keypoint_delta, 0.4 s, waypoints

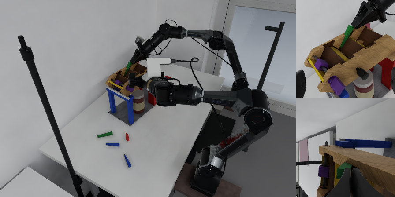R -72 516 935, -72 51 -47, 28 84 47, 0. L -22 452 698, -34 31 89, 94 15 31, 88. Camera 775, 0 63 78, 100 0 0

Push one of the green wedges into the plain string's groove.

R509486508495495502495496502 L500500500496500498505501501
